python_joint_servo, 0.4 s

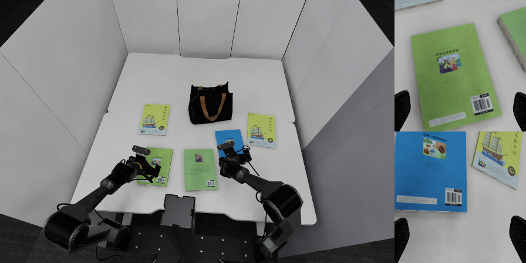R joints 40 99 -56 -59 48 61, 366 -184 151, 61 -29 -74, 15 -87 46, 95. L joints -17 70 -35 5 25 -6, 285 224 163, 53 -15 -83, -27 -96 0, 99. Camera -127 -21 1084, 56 3 -83, 8 -100 1
right.servo_j([0.694, 1.728, -0.980, -1.034, 0.829, 1.062])
right.gripper.move(0.095)
left.servo_j([-0.297, 1.217, -0.617, 0.088, 0.428, -0.099])
left.gripper.move(0.099)

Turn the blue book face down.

right.servo_j([0.682, 1.694, -0.960, -1.022, 0.803, 1.062])
left.gripper.move(0.100)
